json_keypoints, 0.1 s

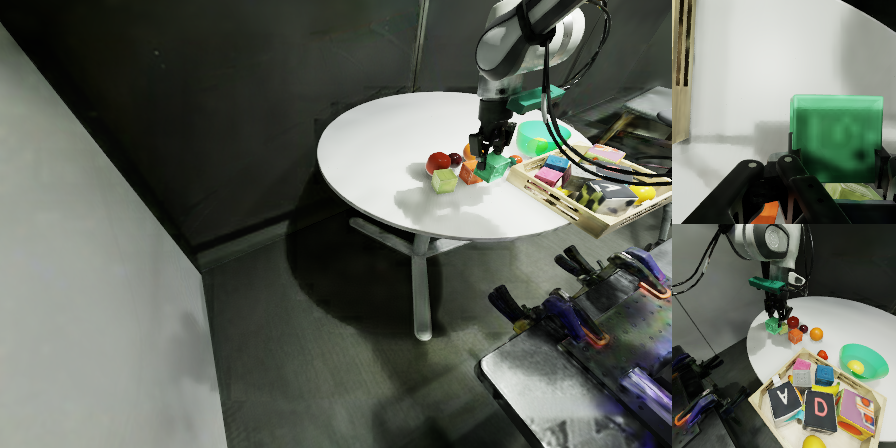R 541 -68 126, -25 1 -97, -3 100 2, 48. Camera 153 539 556, 65 -25 -72, -43 -90 -7
{"arm": {"points": [571.3, -69.2, 241.8, 541.8, -101.9, 125.1, 539.9, -33.7, 126.4]}}

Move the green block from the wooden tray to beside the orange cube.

{"arm": {"points": [579.0, -51.8, 207.7, 547.2, -66.7, 92.1, 546.6, -38.0, 92.1]}}
